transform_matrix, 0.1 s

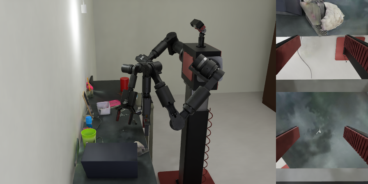R 491 216 53, 26 35 -90, 81 -59 0, 86. L 376 471 121, 1 2 -100, -1 -100 -2, 86. Camera 548 1776 839, -9 -93 -34, -100 10 0
right matrix: 0.530 0.807 0.260 0.491 0.725 -0.591 0.354 0.216 0.439 0.001 -0.898 0.053; gripper: 0.086
left matrix: 1.000 -0.009 0.012 0.376 -0.009 -1.000 0.015 0.471 0.012 -0.015 -1.000 0.121; gripper: 0.086

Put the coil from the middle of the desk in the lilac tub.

right matrix: 0.530 0.807 0.261 0.492 0.725 -0.591 0.354 0.217 0.440 0.001 -0.898 0.050; gripper: 0.047
left matrix: 1.000 -0.009 0.011 0.376 -0.009 -1.000 0.015 0.470 0.011 -0.015 -1.000 0.121
